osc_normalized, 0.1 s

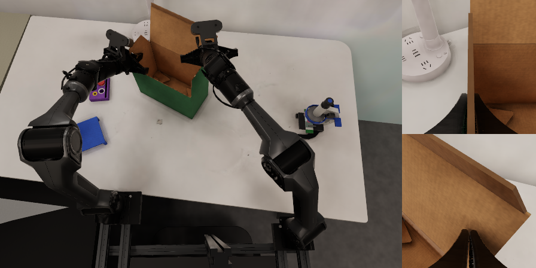R 483 45 245, 74 20 -64, 26 -97 0, 0. L 495 277 166, 76 -33 -57, -40 -92 0, 3. Camera -23 2 878, 34 4 -94, 12 -99 0

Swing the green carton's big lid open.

[-0.037, 0.052, -0.009, 0.000, 0.000, 0.000, 1.00, 0.000, 0.000, -0.002, 0.000, 0.000, 0.000, 1.00]
